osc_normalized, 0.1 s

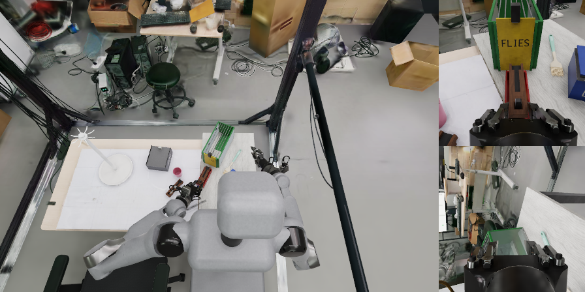R 507 -137 158, 82 36 -45, -41 -18 -89, 45. L 354 160 50, 70 -32 -64, -41 -91 0, 30. Camera -105 30 1365, 47 1 -88, 1 -100 -1

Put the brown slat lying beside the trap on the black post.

[0.000, 0.000, 0.000, 0.000, 0.000, 0.000, -0.02, 0.001, -0.003, -0.015, 0.000, 0.000, 0.000, 0.59]
